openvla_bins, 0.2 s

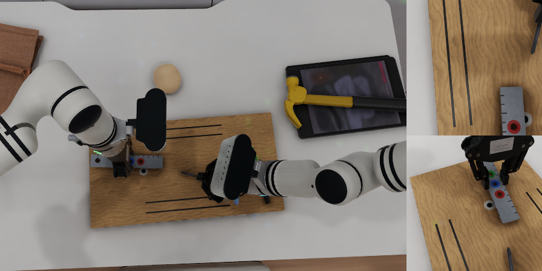R -1 83 809, -59 7 81, 26 -93 26, 3. L -150 49 813, 4 28 96, 1 96 -28, 26. Camera 853, 4 -26 -97

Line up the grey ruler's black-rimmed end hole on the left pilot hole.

128 127 128 129 128 129 0 133 120 131 135 108 54 48
